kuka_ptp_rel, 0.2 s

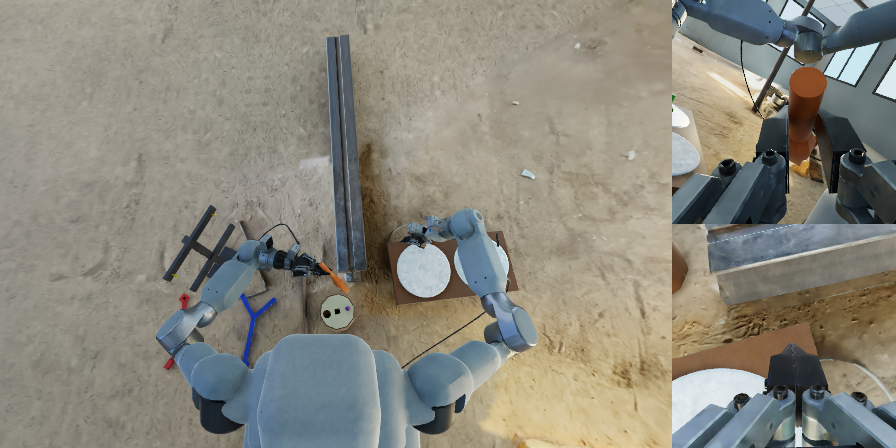R joints -27 40 -11 69 6 -6 -75, 493 -270 242, 5 56 -82, 99 -12 -2, 0. L joints 37 -51 21 -72 -64 6 87, 335 11 414, -28 -93 23, -79 36 49, 16. Camera 79 -26 1516, 36 1 -93, 0 -100 -1

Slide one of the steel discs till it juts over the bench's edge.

R: PTP_REL {A1 3.96, A2 0.65, A3 -4.53, A4 0.29, A5 -8.82, A6 0.38, A7 -0.27}
L: PTP_REL {A1 -6.54, A2 1.11, A3 7.86, A4 -0.23, A5 3.37, A6 -6.10, A7 -0.07}
L: GRIP(0.0)
